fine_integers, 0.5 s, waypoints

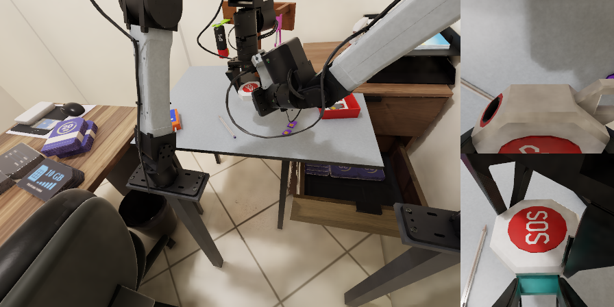R 261 111 106, 66 57 -49, 68 -73 7, 27. L 300 147 106, -19 -6 -98, -5 -100 7, 72. Camera -241 4 438, 62 29 -73, 28 -95 -14
26087,11146,10641,-22760,-9524,-13724,2676,30006,14671,10574,30583,-895,-2986,7195

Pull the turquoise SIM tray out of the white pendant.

22514,8273,10599,-22944,-9564,-13632,1984,29775,14497,10556,30561,-753,-3121,3060
